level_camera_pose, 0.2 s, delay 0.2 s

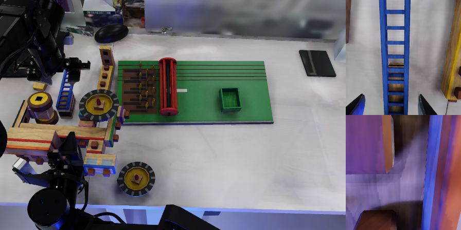R -192 589 336, -1 -1 100, -2 -100 -1, 31. L -264 607 519, -3 98 19, 100 2 3, 51. Camera 701, 4 82 57, 100 -4 0
R452647334499499600498400499031 L434652380497598519600502503051

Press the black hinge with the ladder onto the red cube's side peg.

R452647334499499600498400499000 L435652380499598519600500503052
